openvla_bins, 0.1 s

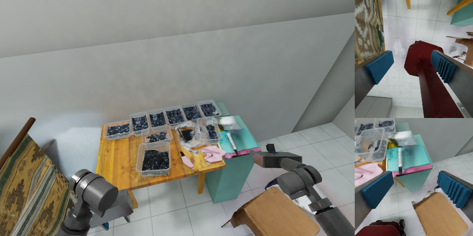R 389 162 785, 1 0 100, 100 1 -1, 74. L -211 366 593, 3 74 68, 95 -24 21, 65. Base. Camera 786, -4 -74 -68

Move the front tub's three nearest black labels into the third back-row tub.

128 128 128 128 128 128 255 128 128 128 128 128 128 220 132 128 127
